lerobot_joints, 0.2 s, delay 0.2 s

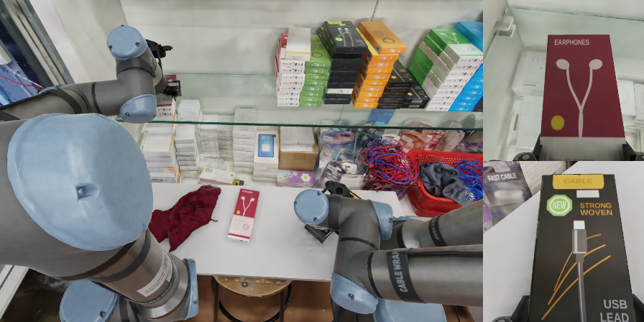R joints -19 -70 -158 -57 62 121, 294 -251 23, 36 -38 -85, -72 -69 0, 88. L joints -78 -86 -116 -34 87 4, 582 286 274, 54 7 -84, 14 -99 0, 65. Camera -119 -6 773, 66 4 -75, 4 -100 -2
{"right_j1.pos": -19.5, "right_j2.pos": -70.3, "right_j3.pos": -158.1, "right_j4.pos": -57.0, "right_j5.pos": 62.2, "right_j6.pos": 120.6, "right_grip.pos": 100, "left_j1.pos": -77.6, "left_j2.pos": -86.4, "left_j3.pos": -116.4, "left_j4.pos": -34.2, "left_j5.pos": 87.5, "left_j6.pos": 3.7, "left_grip.pos": 75}

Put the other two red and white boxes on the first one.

{"right_j1.pos": -19.5, "right_j2.pos": -70.3, "right_j3.pos": -158.1, "right_j4.pos": -57.0, "right_j5.pos": 62.2, "right_j6.pos": 120.6, "right_grip.pos": 100, "left_j1.pos": -77.3, "left_j2.pos": -80.2, "left_j3.pos": -117.3, "left_j4.pos": -39.9, "left_j5.pos": 87.4, "left_j6.pos": 4.0, "left_grip.pos": 29}
